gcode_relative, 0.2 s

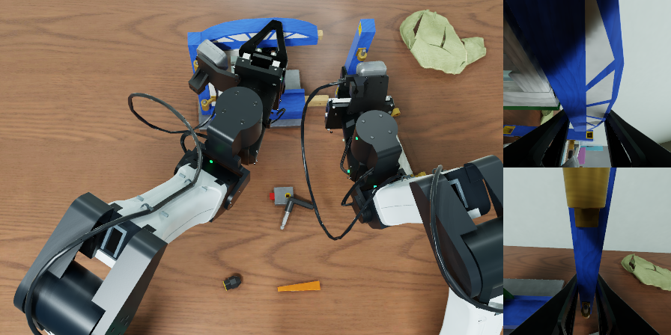R 483 -131 132, 99 5 -14, 5 -100 0, 20. L 473 4 251, 96 -29 1, -1 0 100, 43. Camera 34 36 901, 34 0 -94, 0 -100 0

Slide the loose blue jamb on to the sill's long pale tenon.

T1 G91 G1 X0.1 Y-0.4 Z-1.0 A0.0 B0.4 C0.0 S0.0
T2 G91 G1 X0.0 Y0.0 Z0.0 A0.0 B0.0 C0.0 S0.0
